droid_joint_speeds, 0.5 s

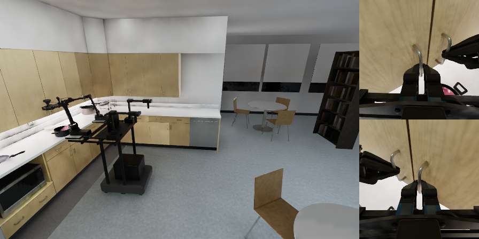R joints 18 15 -6 57 18 -62, 577 -51 432, 78 52 -36, 56 -83 0, 7. L joints -22 16 -9 -45 18 50, 579 30 431, 77 -53 -36, -57 -82 0, 7. Camera -1610 2239 1136, 10 -94 -33, -99 -11 0

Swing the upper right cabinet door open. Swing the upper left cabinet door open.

[0.09, -0.39, 0.48, -0.29, -0.17, 0.32, 1.00, -0.09, -0.37, 0.48, 0.34, -0.16, -0.37, 1.00]
